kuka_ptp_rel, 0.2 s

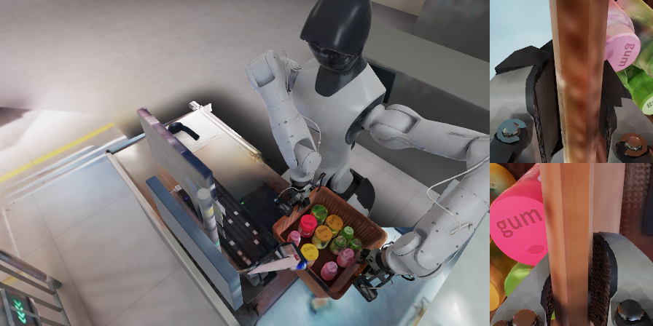R joints -134 106 141 -92 124 38 2, 323 138 164, 14 20 -97, -3 -98 -21, 14. L joints 107 24 -88 -96 -40 -9 -59, 336 421 166, -1 -32 -95, -3 -95 32, 12. Camera 838 386 1092, -44 -46 -77, -72 69 -1

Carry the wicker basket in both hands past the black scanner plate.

R: PTP_REL {A1 -2.73, A2 -0.10, A3 1.31, A4 2.08, A5 -1.59, A6 2.10, A7 -0.90}
R: GRIP(0.0)
L: PTP_REL {A1 2.09, A2 0.01, A3 -1.32, A4 1.87, A5 -0.02, A6 -1.13, A7 -0.21}
L: GRIP(0.0)
